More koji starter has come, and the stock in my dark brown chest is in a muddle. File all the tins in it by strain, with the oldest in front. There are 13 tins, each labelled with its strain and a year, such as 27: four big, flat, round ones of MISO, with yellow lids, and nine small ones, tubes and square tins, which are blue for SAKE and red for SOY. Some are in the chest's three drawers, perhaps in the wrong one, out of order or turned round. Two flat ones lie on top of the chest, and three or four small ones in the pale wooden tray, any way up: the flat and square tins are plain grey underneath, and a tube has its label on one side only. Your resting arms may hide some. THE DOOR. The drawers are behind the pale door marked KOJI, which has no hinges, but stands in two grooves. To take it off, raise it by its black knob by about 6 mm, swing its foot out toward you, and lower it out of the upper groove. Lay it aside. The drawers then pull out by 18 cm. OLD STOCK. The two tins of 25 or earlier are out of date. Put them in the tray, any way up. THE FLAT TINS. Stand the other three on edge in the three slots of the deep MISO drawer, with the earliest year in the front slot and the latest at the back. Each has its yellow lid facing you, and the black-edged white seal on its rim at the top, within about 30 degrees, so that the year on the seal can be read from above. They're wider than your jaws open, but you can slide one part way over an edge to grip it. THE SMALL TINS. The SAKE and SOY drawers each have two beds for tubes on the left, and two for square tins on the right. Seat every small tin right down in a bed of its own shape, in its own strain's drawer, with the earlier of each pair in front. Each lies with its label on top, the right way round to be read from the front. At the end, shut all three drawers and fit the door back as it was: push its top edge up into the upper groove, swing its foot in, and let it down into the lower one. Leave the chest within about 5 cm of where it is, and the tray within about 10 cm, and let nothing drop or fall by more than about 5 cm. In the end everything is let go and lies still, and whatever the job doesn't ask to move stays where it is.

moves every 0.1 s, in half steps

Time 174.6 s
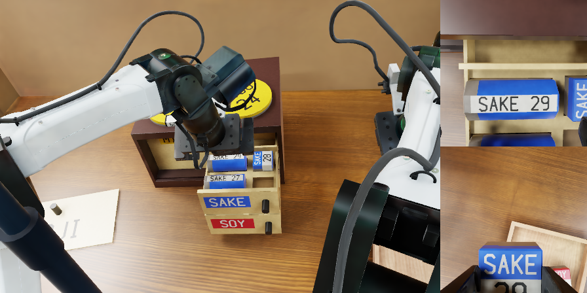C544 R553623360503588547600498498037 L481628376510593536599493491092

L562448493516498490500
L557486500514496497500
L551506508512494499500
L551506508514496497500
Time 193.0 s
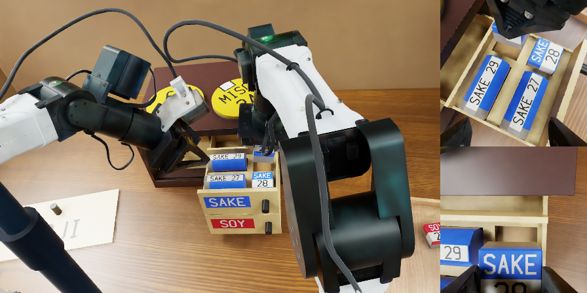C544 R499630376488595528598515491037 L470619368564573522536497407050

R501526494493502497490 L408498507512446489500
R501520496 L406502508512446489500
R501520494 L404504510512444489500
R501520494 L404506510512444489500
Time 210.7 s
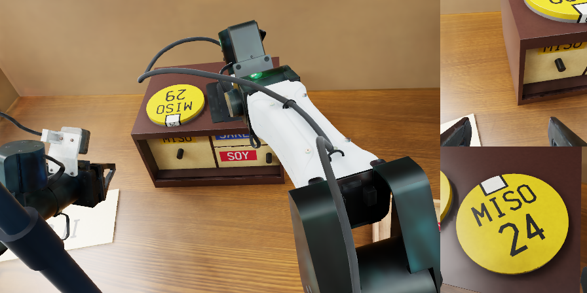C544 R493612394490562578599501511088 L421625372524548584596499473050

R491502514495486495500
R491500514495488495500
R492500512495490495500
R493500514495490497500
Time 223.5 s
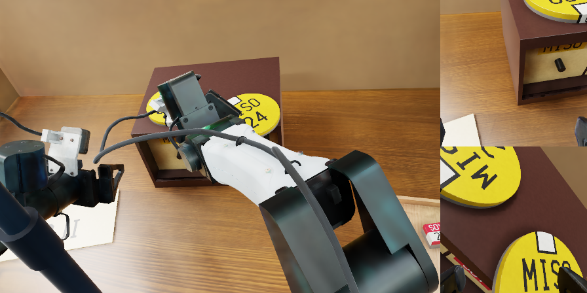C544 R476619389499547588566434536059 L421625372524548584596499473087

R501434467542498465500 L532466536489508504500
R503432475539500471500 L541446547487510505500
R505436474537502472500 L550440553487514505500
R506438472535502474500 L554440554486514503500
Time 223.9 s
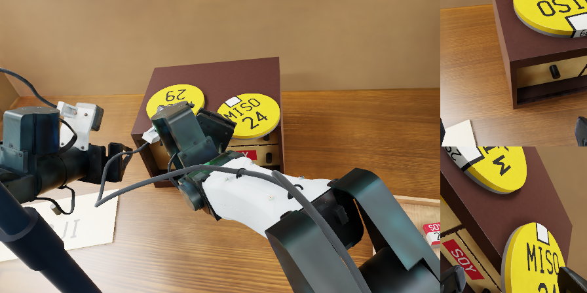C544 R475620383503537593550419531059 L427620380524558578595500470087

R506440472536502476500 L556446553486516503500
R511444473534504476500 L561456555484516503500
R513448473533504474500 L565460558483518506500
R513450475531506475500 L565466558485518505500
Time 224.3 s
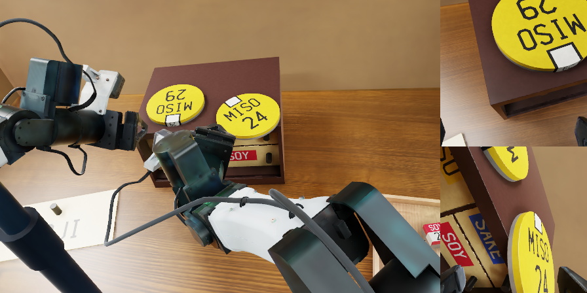C544 R477623377506527596535409523059 L435615390526568568593500464087

R519454475531506475500 L567476557484518503500
R523458475531508475500 L567482557482520504500
R526462476530508475500 L567488557482520504500
R530468479529510473500 L549490537490514502500
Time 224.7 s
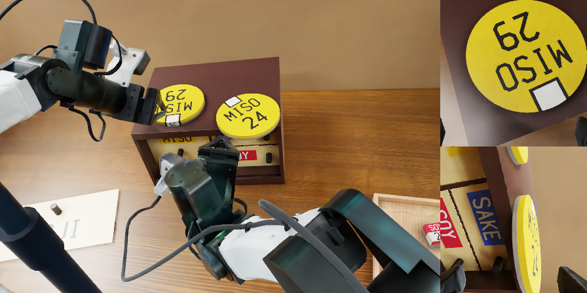C544 R481625373510515598520403513059 L443615400528577558590500457087

R531474483527510474500 L532488514498510498500
R530486487521510473500 L518486500502506498500
R521488493514508479500 L514484499502506498500
R518478506514508487500 L512486499
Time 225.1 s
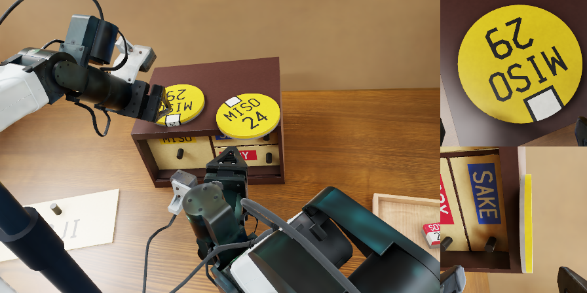C544 R485628369514507599504400507059 L445614400529577556590499456087

R516470517515508495500 L513486501
R513468522516508499500 L511492502
R515470521515506501500 L508500500
R513468522515506503500 L504504499
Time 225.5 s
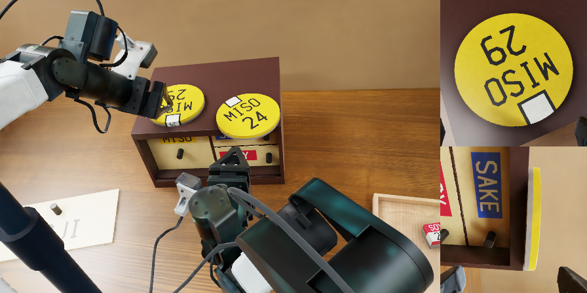C544 R487630371516505599498400506059 L446613401530577556589499454087

R511466522515504503500
R509466523515504503500
R506464519515502505500
R501462516516500507500
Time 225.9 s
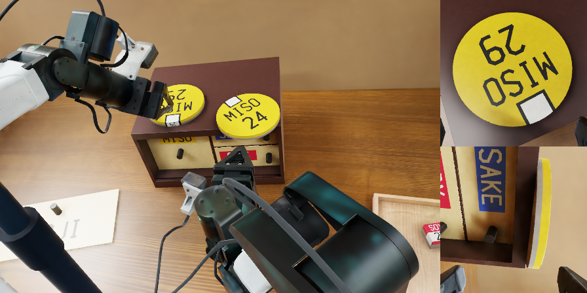C544 R490631372518504598494400506059 L446613401530577556589499454087

R499460515516500509500
R497458513517500511500
R497458513515500511500
R497458513515500513500
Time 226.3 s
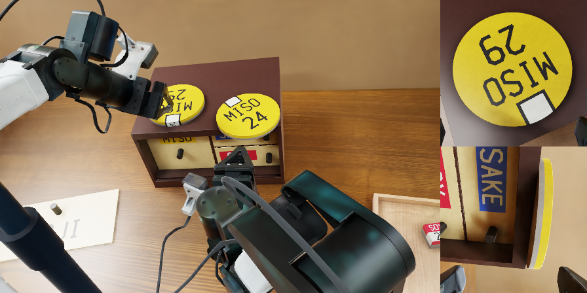C544 R490632372518504598493400505059 L446613401530577556589499454087

R497456513515502513500
R497458513515502511500
R494464511512502510500
R496472509510500508500
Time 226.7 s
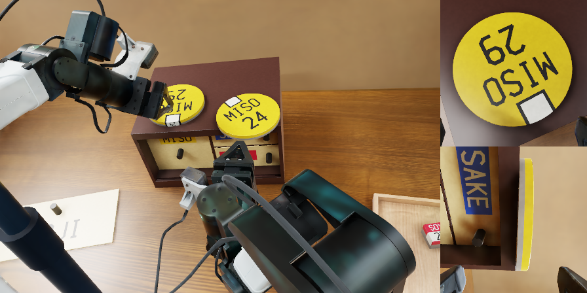C544 R489628373518500598497400500059 L446613401530577556589499454087

R499484506505500505500
R498490502
R498492502
R498496500
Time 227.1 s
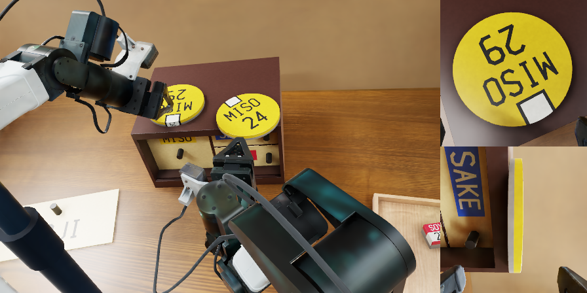C544 R489627374518499598498400499059 L446613401530577556589499454087

hold
hold
L514502526502500500500
L528504553503500497500
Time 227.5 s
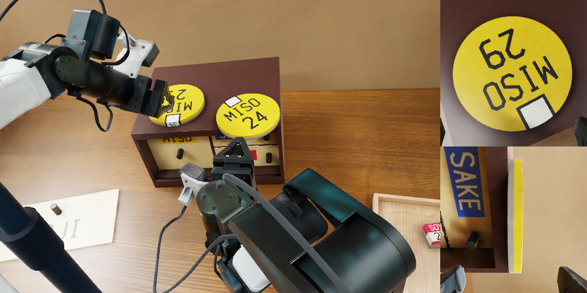C544 R489627374518499598498400499059 L448613403531577556589499454087

L536508566505500497500
L540510571505500497500
L540504571507500496500
L540500571507500496500
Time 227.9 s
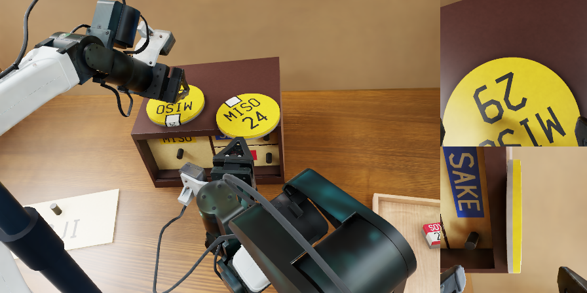C544 R489626374518498598499400499059 L454615415531575558589499454087

L540504571507500496500
L539506569505500497500
L534510562
L520506537
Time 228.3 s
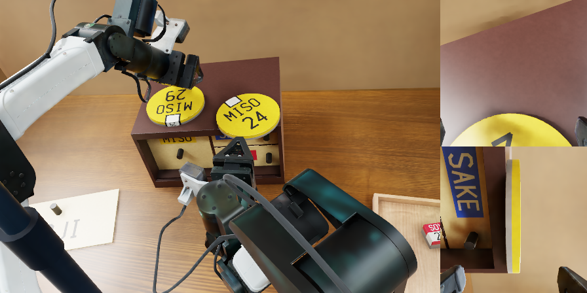C544 R489626374518498598499400498059 L460617426533573560589498454087

L512518520
L509524514498500502500
L510530516
L507526515498500502500
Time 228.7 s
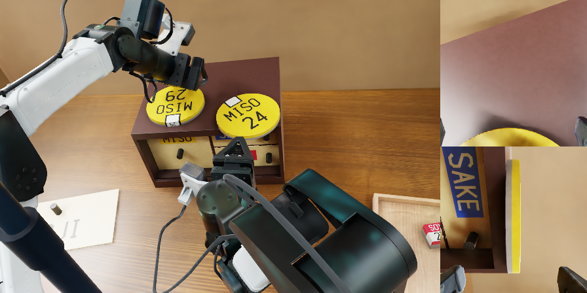C544 R489626374518498598499400498059 L462621428532575559589498454087

L504522511498500502500
L504514509498500500500
L502516508
L501518506498500502500
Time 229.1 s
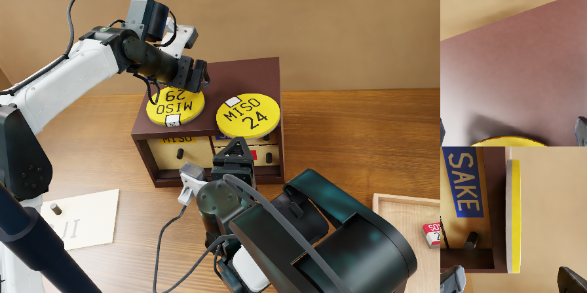C544 R489626374518498598499400499059 L462623429532575558589498454087

L501522506497500503500
L501526506
L501520504
L498512502
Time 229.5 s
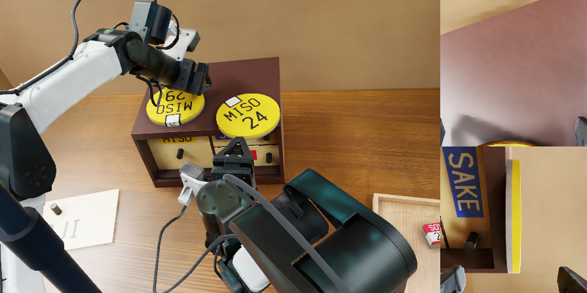C544 R489626374518498598499400499059 L463625430531576557589498454087

L498510502
L498510502
L498510502
L498510502
L498510502
L498512500
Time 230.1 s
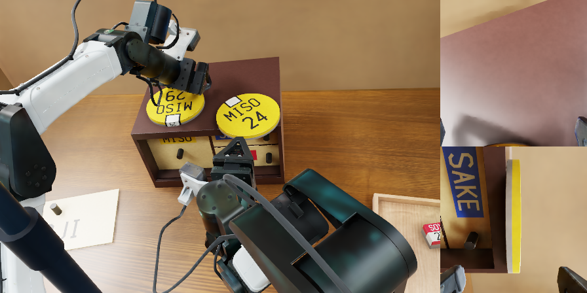C544 R489626374518498598499400499059 L463625430531576557589499454087

L498512498
L498510498
L497510497
L497508497
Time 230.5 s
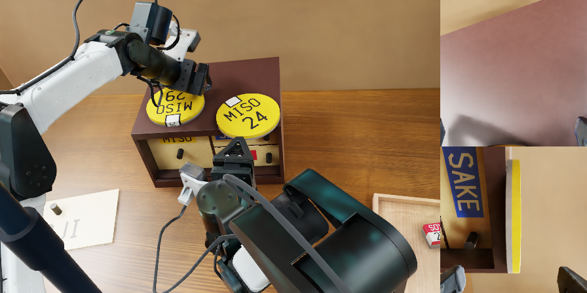C544 R489626374518498598499400499059 L463626430531576557589499454087

L498506498
hold
hold
L492504490493500504500
L485510477487500507500
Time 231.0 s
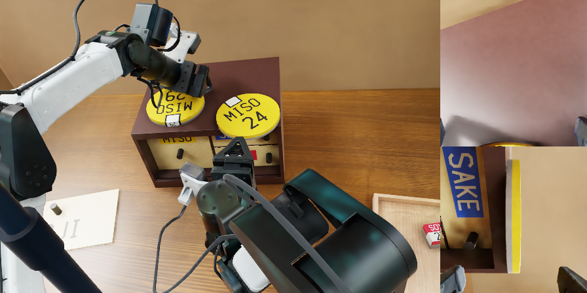C544 R489626374518498598499400499059 L462626429530577556588499453087

L481506467483500508500
L478506462482498510500
L480506465483498508500
L481504467483500508500
